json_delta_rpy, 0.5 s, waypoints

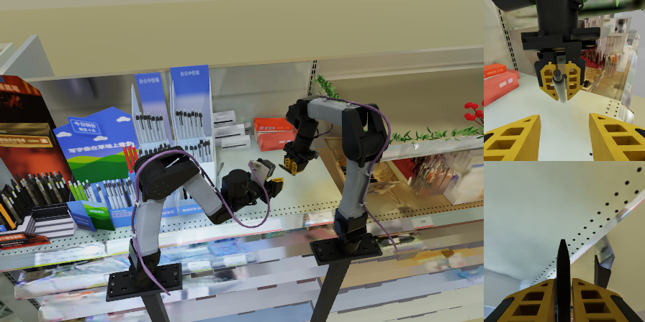R 258 -201 258, -18 27 -95, -85 -53 1, 10. L 206 -124 290, 52 -85 -5, -85 -52 -1, 36. Camera -507 117 1004, 74 -13 -66, -18 -98 0

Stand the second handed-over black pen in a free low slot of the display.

{"right": {"position": {"x": -0.1, "y": 0.0, "z": 0.0}, "rotation": {"roll": 0.0, "pitch": 0.1, "yaw": 0.0}, "grip": 0.05}, "left": {"position": {"x": 24.1, "y": -35.1, "z": 16.8}, "rotation": {"roll": 4.8, "pitch": 3.4, "yaw": 1.0}, "grip": 0.30}}
